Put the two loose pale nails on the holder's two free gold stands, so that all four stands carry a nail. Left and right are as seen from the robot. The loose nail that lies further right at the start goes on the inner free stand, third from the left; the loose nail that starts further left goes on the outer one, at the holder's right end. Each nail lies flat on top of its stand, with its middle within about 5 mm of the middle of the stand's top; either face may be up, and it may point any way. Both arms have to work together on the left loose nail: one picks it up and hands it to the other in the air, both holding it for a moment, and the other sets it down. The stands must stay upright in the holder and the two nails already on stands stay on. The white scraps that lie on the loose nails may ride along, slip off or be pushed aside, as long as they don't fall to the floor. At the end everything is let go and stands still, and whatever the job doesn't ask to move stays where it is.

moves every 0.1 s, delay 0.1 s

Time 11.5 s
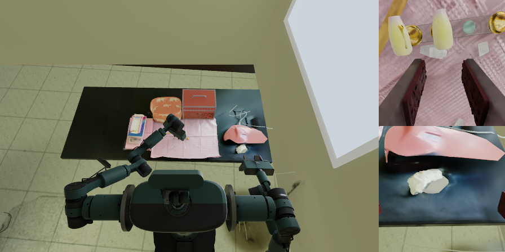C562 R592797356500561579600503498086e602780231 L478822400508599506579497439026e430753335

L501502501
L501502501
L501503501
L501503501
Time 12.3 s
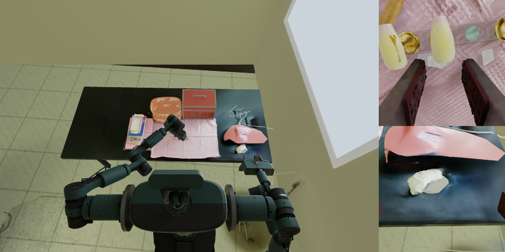C562 R592797356500561579600503498086e602780231 L478825400508599506579497439026e430751336

hold
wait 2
L501501500
hold
L499501499
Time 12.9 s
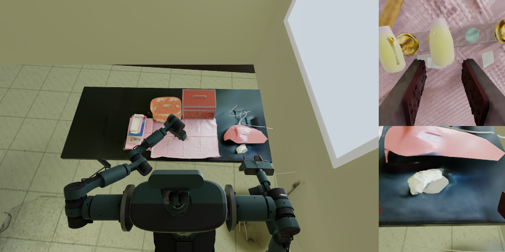C562 R592797356500561579600503498086e602780231 L478825401508599506579497439026e430751336

L498501497
L498502495
L496502494
L496501493
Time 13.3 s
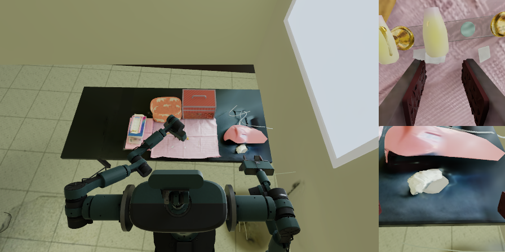C562 R592797356500561579600503498086e602780231 L478825399509599506579496439026e430753334

L496501493
L497502495
L497502495
L497501495
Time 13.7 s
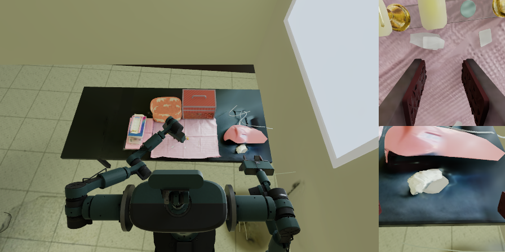C562 R592797356500561579600503498086e602780231 L477825397509599506579496439026e429757332

L497501496
L499498498
L500495500
L500488500
